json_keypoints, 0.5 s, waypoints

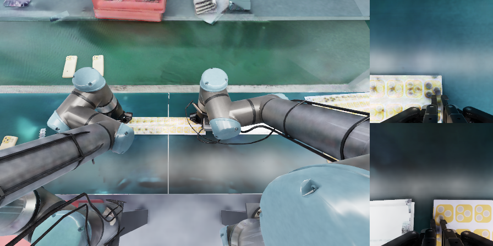R 390 -84 17, -1 0 -100, 0 100 0, 9. L 389 267 24, 0 1 -100, -1 100 1, 9. Camera 71 -1 760, 40 0 -92, 0 -100 0
{"right": {"points": [391.1, -84.1, 137.0, 389.7, -98.5, 17.0, 389.8, -69.7, 17.0]}, "left": {"points": [389.6, 266.6, 143.5, 389.3, 281.7, 23.6, 389.6, 252.9, 23.4]}}

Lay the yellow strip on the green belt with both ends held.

{"right": {"points": [471.4, -81.0, 217.7, 470.6, -91.0, 97.7, 470.6, -70.8, 97.7]}, "left": {"points": [467.6, 265.0, 220.2, 467.6, 275.6, 100.3, 467.7, 255.6, 100.2]}}
